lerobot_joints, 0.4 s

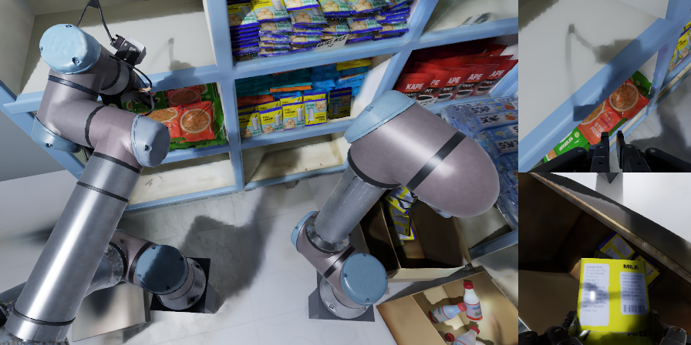R joints 44 -78 135 -154 -103 3, 353 -507 345, -8 -25 -97, 74 63 -23, 82. L joints 73 -126 113 -104 -82 -165, 375 316 751, 47 1 -88, -43 -87 -24, 12. Camera -155 -2 1346, 48 3 -87, 5 -100 0
{"right_j1.pos": 44.5, "right_j2.pos": -77.8, "right_j3.pos": 135.2, "right_j4.pos": -153.9, "right_j5.pos": -103.2, "right_j6.pos": 3.3, "right_grip.pos": 93, "left_j1.pos": 73.0, "left_j2.pos": -126.3, "left_j3.pos": 112.8, "left_j4.pos": -103.9, "left_j5.pos": -81.5, "left_j6.pos": -164.7, "left_grip.pos": 13}

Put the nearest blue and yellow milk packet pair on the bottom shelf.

{"right_j1.pos": 49.2, "right_j2.pos": -94.2, "right_j3.pos": 140.0, "right_j4.pos": -153.2, "right_j5.pos": -98.6, "right_j6.pos": 20.9, "right_grip.pos": 79, "left_j1.pos": 73.0, "left_j2.pos": -126.3, "left_j3.pos": 112.8, "left_j4.pos": -103.9, "left_j5.pos": -81.5, "left_j6.pos": -164.7, "left_grip.pos": 13}
